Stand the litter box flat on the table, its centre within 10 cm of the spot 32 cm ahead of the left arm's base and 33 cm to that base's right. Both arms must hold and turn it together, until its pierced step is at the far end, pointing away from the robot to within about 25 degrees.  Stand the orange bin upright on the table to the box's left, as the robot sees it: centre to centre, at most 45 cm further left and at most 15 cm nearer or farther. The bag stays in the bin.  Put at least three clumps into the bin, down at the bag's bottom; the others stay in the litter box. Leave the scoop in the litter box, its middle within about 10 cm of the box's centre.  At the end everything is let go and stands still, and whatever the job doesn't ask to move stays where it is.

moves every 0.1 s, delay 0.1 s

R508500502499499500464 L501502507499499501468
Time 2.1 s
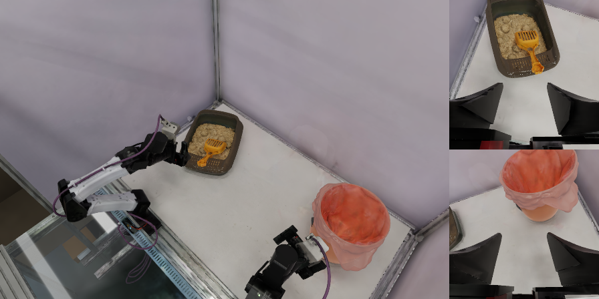C552 R565726333569533565562520424087 L454744436547550573587489452087

R516499504498498500464 L502504514498499502468
R530498508496497500473 L504508525496498504477
R539493513495494499500 L506508535495497505500
R542485518496491498500 L510504541496497504500
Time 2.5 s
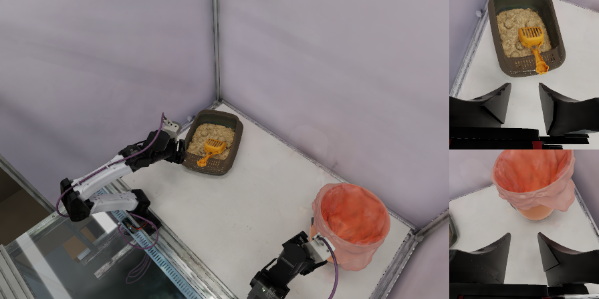C552 R570730332569539561559519422051 L452748440541556572589492455055

R543478520498489496500 L514496544497498502500
R542475521499487494500 L516490547500498500500
R542477520498487493500 L515489548500498500500
R531475516500489492500 L513486539
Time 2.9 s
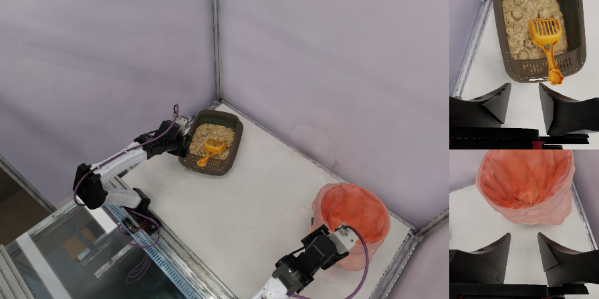C552 R587731337562548562563516424051 L454756452530569566592497461055

R533476516499490492500 L512487540502499500500
R535478515499490493500 L512490541502498501500
R543478516498490494500 L512491548501497502500
R536483513498492495500 L510493541501497502500
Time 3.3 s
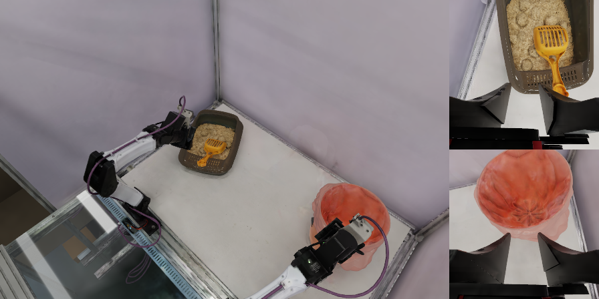C552 R598728341559549564568513428051 L456757463525573564593500464055

R535486512497492495500 L508494541500497502500
R534487512496491496500 L507493542501496502500
R541485512496491496500 L507494548500495504500
R534490510496493497500 L504497539499496504500
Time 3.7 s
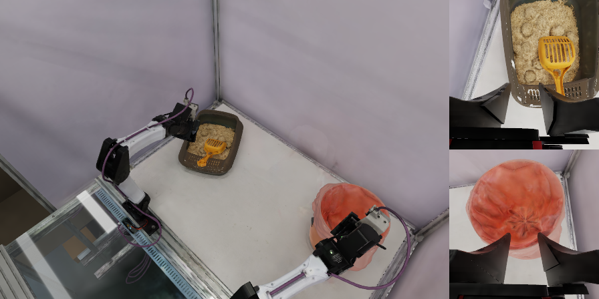C552 R609727344556550566572510431051 L459759472521575563594502467055

R531497509495493498500 L502500537498496505500
R530498509495492499500 L499501537497495506500
R538493511495491498500 L500500544497494507500
R533495508496493498500 L499501537498494506500
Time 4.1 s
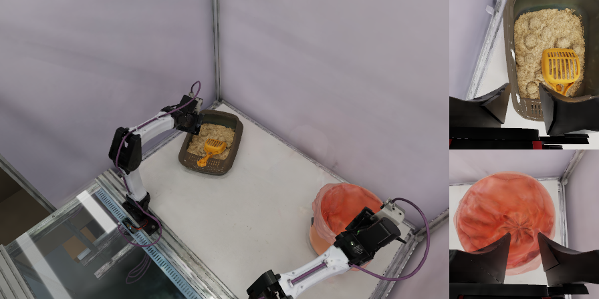C552 R622727348552554566576506435051 L462761485514579560595505470055

R529500506495493499500 L496503532497495507500
R522500505495493500500 L494502526497495507500
R523494506496493499500 L496498528498495506500
R521495505497494499500 L495498526499495505500
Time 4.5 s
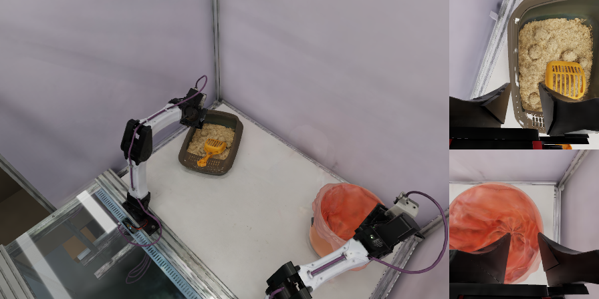C552 R633728351549557566579502439051 L463764494508582557596509473055

R515499503497495500500 L494500520498496505500
R510499502498496501500 L493499516499496505500
R508497501498496500500 L493497515499497504500
R507496501499496500500 L493496513500497503500
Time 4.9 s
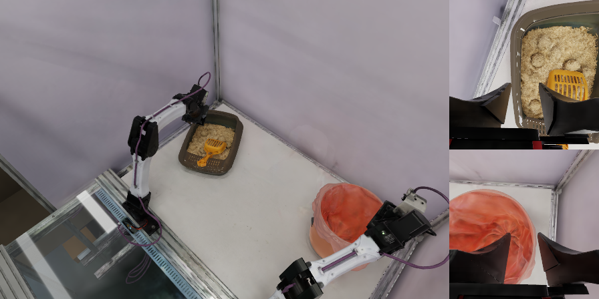C552 R638729353547559566581501441051 L464766499504584555596512475055

R507496501499496500500 L493496512500497503500
R506497501499497500500 L493496512500497503500
R506498501499497500500 L494496513500497503500
R504498500499497500500 L494496512500497503500
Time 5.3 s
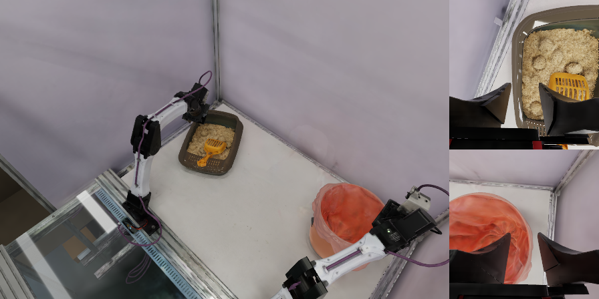C552 R641729353546560566581501442051 L464766501503584554596513476055

R502496500 L493496509501497502500
R500496499 L493496506501498502500
R499495499 L493495505
R499495499 L493494505
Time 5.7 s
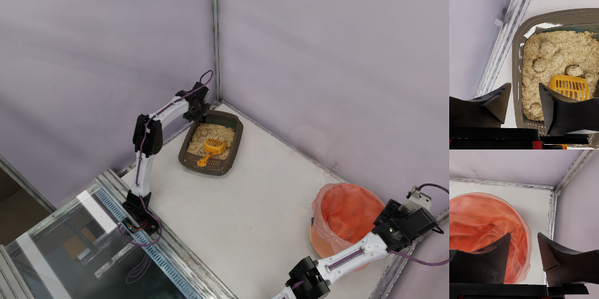C552 R642730353545561565582500443051 L464767502502585553596513476055

R500494499 L493495505
R500495500 L494494505
R500496500 L496495505
L499497503
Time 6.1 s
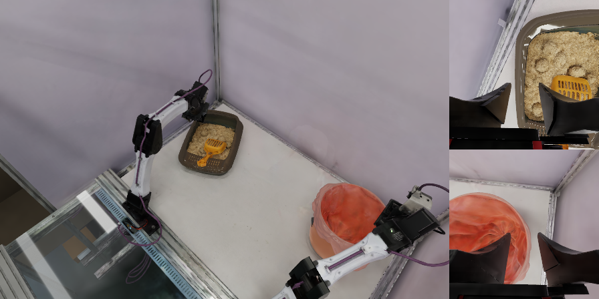C552 R642728353545560566583500444051 L462765503500584554596515478055

hold
L501502499
L501502499
L501502499
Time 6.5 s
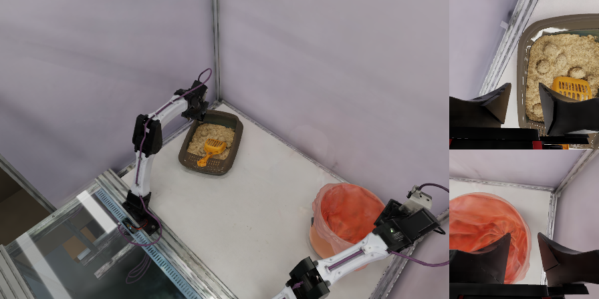C552 R641728353545560566583500444051 L462765503499584555596515478055

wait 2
R500505499499500502500 L500506501500500501500
R499511498499500503500 L499511501500501503500
R499523498497500507500 L495525503501501506500
R498533497496500510500 L493534503502501509500
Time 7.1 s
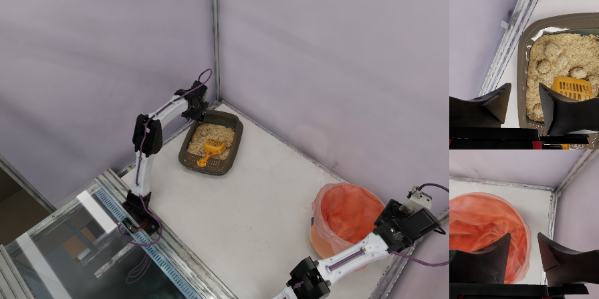C552 R642729353544561566583501444051 L461766504498584555596517477055

R498535497496500511500 L494535503502501508500
R497534498496500510500 L495532504503501508500
R497526498497500507500 L497525506505501506500
R496519499498500505500 L497521506505500505500
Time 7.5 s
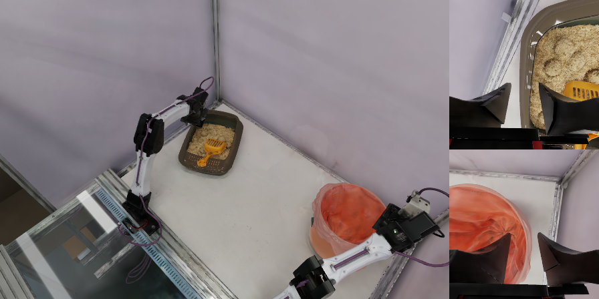C552 R642738353539566564583506444051 L458776504491584554594525477055

R496518499498500504500 L498519505505500505500
R497515499498500504500 L500513504504500503500
R498512499 L501513502503500503500
R498510500 L502512501502501503500
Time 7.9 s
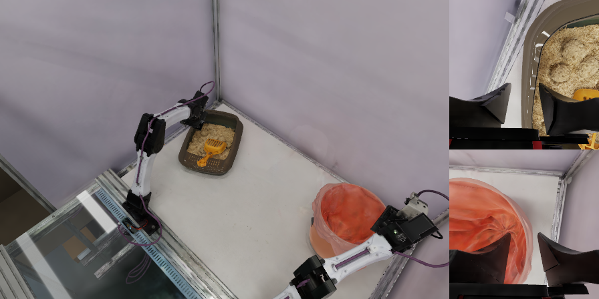C552 R641741353537568563582507444051 L456780505487582556593529478055

R498510500 L501514500502501503500
R498511500 L501516499502501503500
R499509500 L501514498
R500506500 L502512498
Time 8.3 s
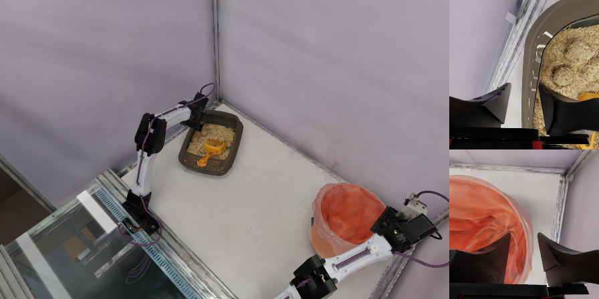C552 R641743352536569563582509444051 L455782505485581557592532479055

R500503500 L503510499501501502500
R500503500500500499495 L503509498501501502495
R500503500500500499495 L504508498501501501495
R500502500500500499490 L504507498501501501490
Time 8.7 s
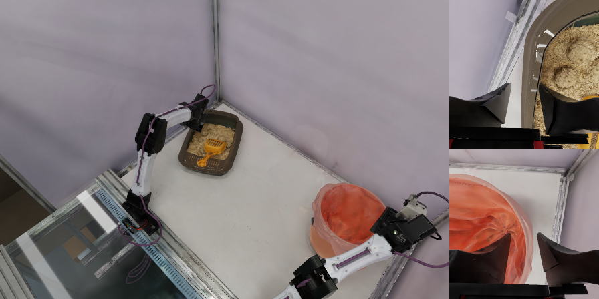C552 R641745352535570562582509444047 L455784506485580557592533478051

R500496500501500498490 L504506497501501500490
R500492500501500498490 L503506497501501501490
R499492500501500498490 L503506496500501501490
R498491500501500499490 L503504497500501501490
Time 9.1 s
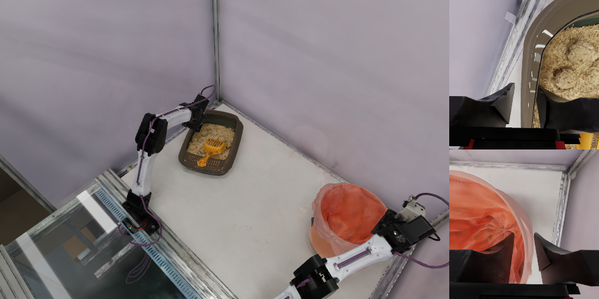C552 R641746353535570562582509444035 L455785505484580558592533478039

R498491500501500499490 L503501499501500500490
R498492500500500499490 L501501500501500500490
R498492499500500499490 L499501500500499500490
R498492500500500499490 L499500500500499500490
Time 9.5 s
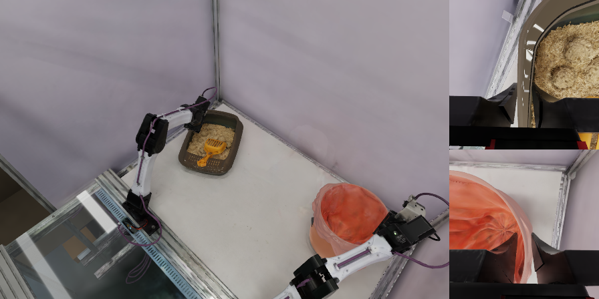C552 R641746353535570562582509444023 L456785505485580558591534478026

R498493500500500499490 L500498501500500499490
R498495500500500499493 L500499500500500499490
R499497499 L501499500500500499490
L501499500500500499495
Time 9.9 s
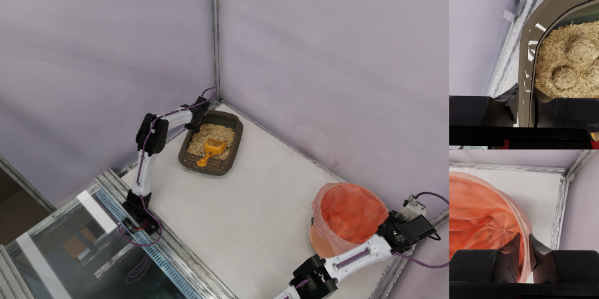C552 R641743352536569563582508444014 L456785505484580558591535478020

R500502499 L501499500500500499495
R500503500500500501506 L501499500500500499495
R500503500 L501499500500500499505
R500503500
R500503500
R500503500
R500503500
R500503500
R500503500
R500503500
R500502500
R500502500
R500502500
R500502500
R493502501
R486502501
R471502502
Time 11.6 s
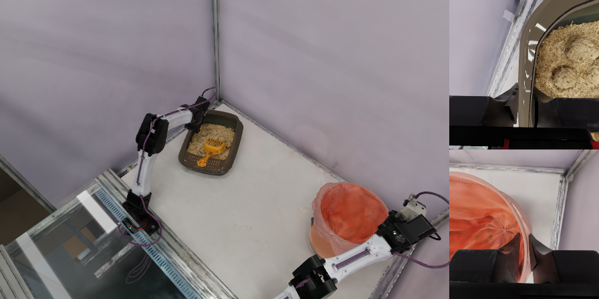C552 R641744352536569563582508444014 L456785505484580558591535478020

R460498502
R461495503
R459495507
R462496509
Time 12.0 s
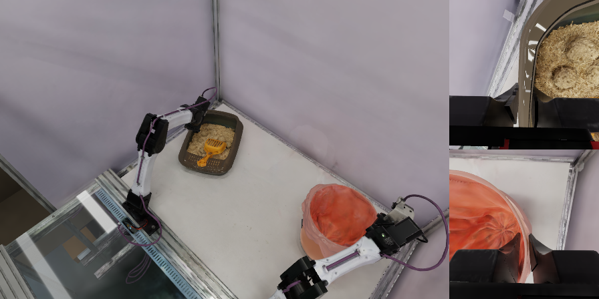C552 R630744351534570563582510444014 L456785505484580558591535478020

R465500507500502498500
R462498506501502498500
R461496506501502497500
R464498505501503497500
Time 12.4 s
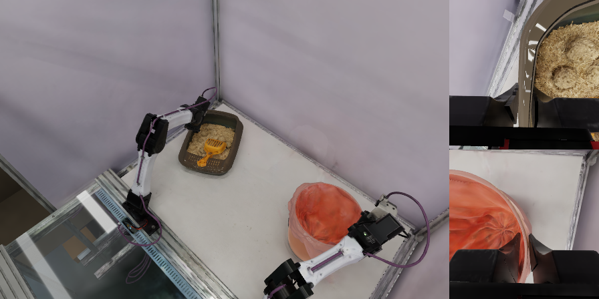C552 R615744352534570563583509445014 L456785505484580558591535478020

R462498505501503498500 L503499497
R461498506501503498500 L506499494
R465501505501503498500 L508498492
R462502505501503499500 L515498483500499500500
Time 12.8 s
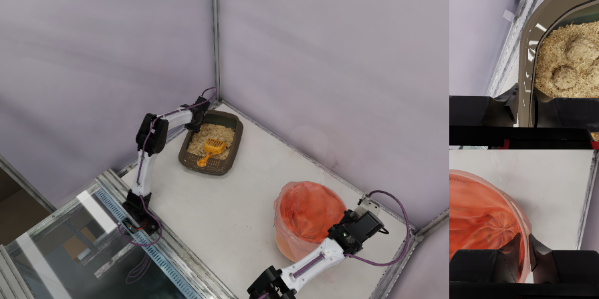C552 R602743353534570563583509445014 L456785505484580558591535479020

R461502505501503499500 L523498475500498500500
R465503504500503499500 L527498470
R462503504500503499500 L532498463499499500500
R462504504500504499500 L532498460499499500500
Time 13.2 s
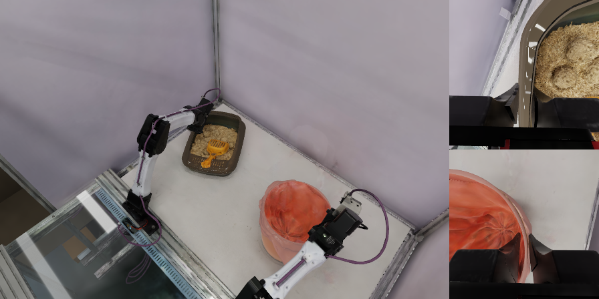C552 R589741354534569564584508446014 L462785501483579560592534481019

R464506503500504500500 L526499461498498501500
R462506503500504500500 L525500460497498502500
R462507502500505500500 L526500458497498501500
R465509501499505501500 L524500461497498501500
